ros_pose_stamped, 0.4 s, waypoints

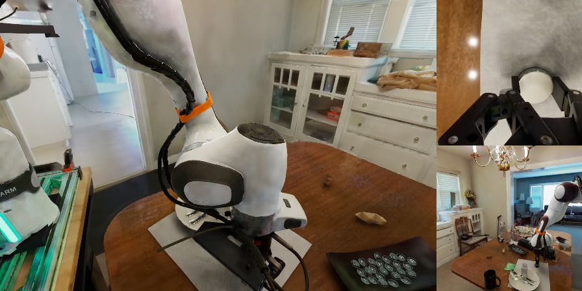R 455 -283 15, 0 0 -100, -41 91 0, 42. Camera 285 -527 485, 34 82 -46, 92 -39 -2
pose: {position: {x: 0.4546, y: -0.2828, z: 0.0154}, orientation: {x: 0.210, y: -0.978, z: 0.000, w: 0.002}}
gripper: {position: 0.0421}

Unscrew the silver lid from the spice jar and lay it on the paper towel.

pose: {position: {x: 0.4523, y: -0.2823, z: 0.0152}, orientation: {x: 0.210, y: -0.978, z: -0.001, w: 0.002}}
gripper: {position: 0.0705}
